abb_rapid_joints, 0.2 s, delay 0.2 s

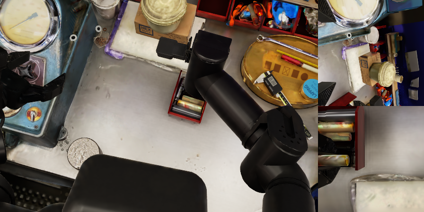R joints -58 -2 77 -51 16 48 65, 505 -37 41, 1 0 -100, 100 -4 1, 22. L joints 20 7 28 -152 -14 69 -57, 371 319 271, 77 -26 -58, -30 -95 4, 103. Camera 71 -36 1156, 29 8 -95, 27 -96 0
T_ROB_R: MoveAbsJ [-58.3,-2.4,77.4,-50.7,15.9,47.7,65.3], vmax, fine, tool0;
T_ROB_R: g_MoveTo 21.7;
T_ROB_L: MoveAbsJ [20.4,6.5,28.3,-152.5,-14.1,68.6,-57.3], vmax, fine, tool0;
T_ROB_L: g_MoveTo 103.0;

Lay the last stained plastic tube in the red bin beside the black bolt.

T_ROB_R: MoveAbsJ [-57.7,-1.5,77.3,-48.5,15.7,46.6,64.4], vmax, fine, tool0;
T_ROB_R: g_MoveTo 11.0;
